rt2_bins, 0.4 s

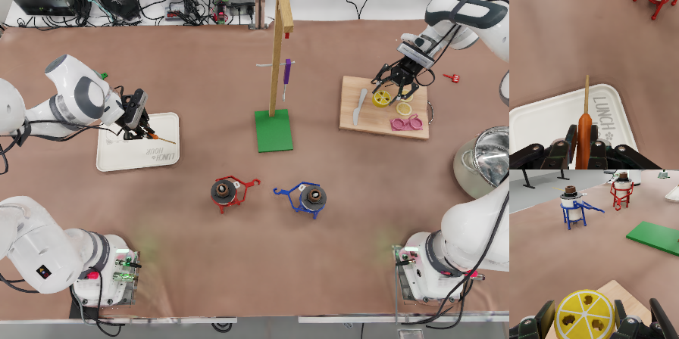R 527 -422 124, -59 60 -55, 72 69 -2, 65. L 392 394 122, -8 -38 -92, -98 18 0, 15. Camera -92 24 1045, 36 1 -93, 0 -100 -1

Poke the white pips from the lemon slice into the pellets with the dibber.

0 131 122 99 128 128 128 181 149 148 111 102 132 170 254
